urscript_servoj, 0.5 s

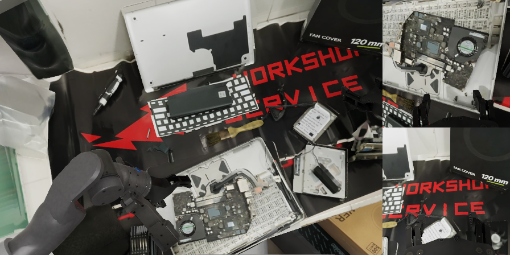R joints -5 16 22 -116 -10 55 49, 469 -315 210, 78 24 -58, 28 -96 -1, 72. L joints 2 45 29 -122 38 -16 -74, 250 92 77, 1 -46 -89, -52 75 -40, 72. Camera 132 52 894, 33 1 -95, 2 -100 0
servoj([-0.0931, 0.2745, 0.3838, -2.0187, -0.1777, 0.9549, 0.8537]) # right
rq_move(0) # right
servoj([0.0292, 0.7854, 0.5125, -2.1364, 0.6590, -0.2874, -1.2974]) # left
rq_move(0) # left

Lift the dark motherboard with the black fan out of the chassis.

servoj([-0.2800, 0.7824, 0.8273, -2.0792, 0.6521, -0.1978, -1.3929]) # left
